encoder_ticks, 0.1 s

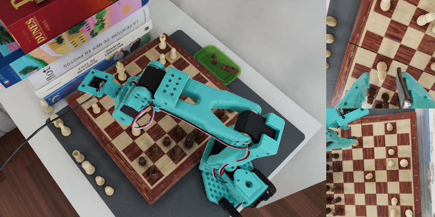R joints -27 -19 15 73 -90, 191 83 109, 35 16 -92, 42 -91 0, 17. Camera -26 180 559, 34 -29 -89, -64 -77 1
1743,1829,2219,2880,1029,17

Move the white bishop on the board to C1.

1739,1732,2338,2843,1043,16
